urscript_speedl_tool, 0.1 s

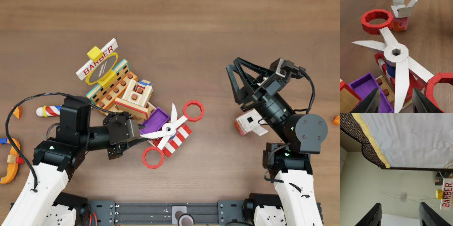R 144 548 270, -66 -20 72, -19 98 10, 38. L -66 727 168, 86 47 21, 22 2 -97, 33. Camera 896, 1 96 29, 100 -1 0

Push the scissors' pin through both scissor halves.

speedl(in_tool([0.000, 0.000, 0.000, 0.00, 0.04, -0.02]), a=5) # right
rq_move(152) # right
speedl(in_tool([-0.001, -0.005, -0.030, 0.00, 0.00, 0.00]), a=5) # left
rq_move(166) # left
